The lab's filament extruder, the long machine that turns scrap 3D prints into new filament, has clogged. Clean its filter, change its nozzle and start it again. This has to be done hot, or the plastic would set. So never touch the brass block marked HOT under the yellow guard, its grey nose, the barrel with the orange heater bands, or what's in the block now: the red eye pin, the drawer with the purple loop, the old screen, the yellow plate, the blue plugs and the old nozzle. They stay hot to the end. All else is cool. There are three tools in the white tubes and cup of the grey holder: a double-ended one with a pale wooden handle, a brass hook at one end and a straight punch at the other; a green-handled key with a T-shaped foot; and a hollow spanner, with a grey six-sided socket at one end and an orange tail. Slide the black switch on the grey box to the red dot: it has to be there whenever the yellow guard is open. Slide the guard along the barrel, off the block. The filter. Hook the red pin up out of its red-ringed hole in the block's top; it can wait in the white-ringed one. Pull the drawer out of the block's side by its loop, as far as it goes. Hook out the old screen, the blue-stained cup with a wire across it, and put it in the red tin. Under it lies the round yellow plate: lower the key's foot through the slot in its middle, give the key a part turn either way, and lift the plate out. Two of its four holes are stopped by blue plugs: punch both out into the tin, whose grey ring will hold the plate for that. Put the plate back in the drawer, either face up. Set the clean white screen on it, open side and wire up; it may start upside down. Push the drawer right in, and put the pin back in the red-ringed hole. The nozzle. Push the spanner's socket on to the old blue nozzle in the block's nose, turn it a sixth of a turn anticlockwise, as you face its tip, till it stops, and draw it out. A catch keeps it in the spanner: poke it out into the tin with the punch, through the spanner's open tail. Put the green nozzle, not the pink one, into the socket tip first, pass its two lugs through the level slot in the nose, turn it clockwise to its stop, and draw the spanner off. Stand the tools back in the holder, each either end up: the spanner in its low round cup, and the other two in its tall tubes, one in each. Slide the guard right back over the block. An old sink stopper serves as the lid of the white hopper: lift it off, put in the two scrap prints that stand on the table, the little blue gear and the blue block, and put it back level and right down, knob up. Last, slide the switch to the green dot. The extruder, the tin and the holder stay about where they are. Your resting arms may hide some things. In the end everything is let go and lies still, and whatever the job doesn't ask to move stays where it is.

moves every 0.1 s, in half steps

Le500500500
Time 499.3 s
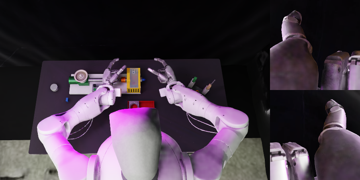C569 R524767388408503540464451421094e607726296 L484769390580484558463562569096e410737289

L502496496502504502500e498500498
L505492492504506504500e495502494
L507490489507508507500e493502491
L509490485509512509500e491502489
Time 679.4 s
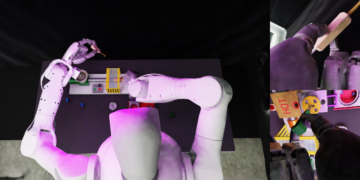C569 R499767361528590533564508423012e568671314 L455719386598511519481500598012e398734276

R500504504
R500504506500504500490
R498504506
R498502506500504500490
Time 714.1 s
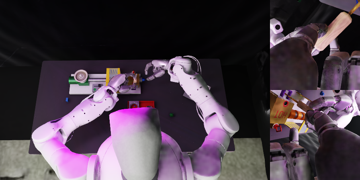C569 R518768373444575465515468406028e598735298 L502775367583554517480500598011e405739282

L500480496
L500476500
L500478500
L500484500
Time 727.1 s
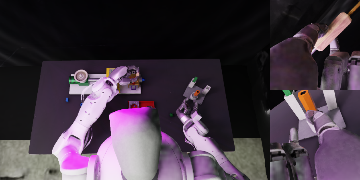C569 R582793347536499593585459467028e613743230 L506763372588547508492499600011e423758274

R502524470483504513500e501490482
R500516478489504509500e501492488
R499508486494502505500e500496494
R502504496e500498498
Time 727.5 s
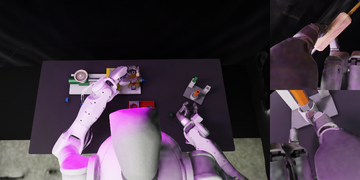C569 R582796343537508592587461468028e614742227 L506763372588547508492499600011e423758274

R502502500
hold
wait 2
R502498502500502502500e500500500
R508498505497506508500e502500504
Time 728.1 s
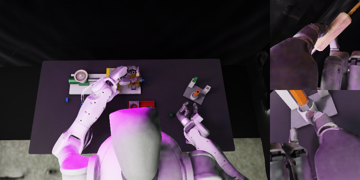C569 R583796343538510592587463468028e614742228 L506763372588547508492499600011e423758274

R517496511493510515500e505496508
R523494516490512521500e509494511
R523490518490514527500e511492513
R519486518487516531500e513492515
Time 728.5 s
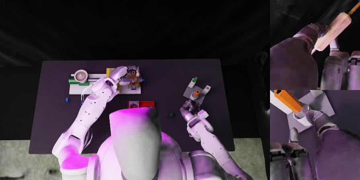C569 R587795346544524587589476461028e616741230 L506763372588547508492499600011e423758274

R515482519487514531500e513492517
R511480519489512531500e511490515
R505480516491510531500e511490513
R501480514492508527500e509492513
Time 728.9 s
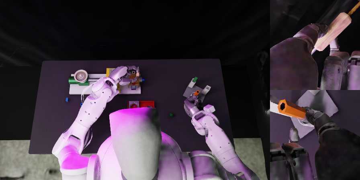C569 R589791349543541580589494455028e618739233 L506763372588547508492499600011e423758274

R499482512494504520500e507494509
R497488508497502512500e504496504
R500496502e502498502
hold
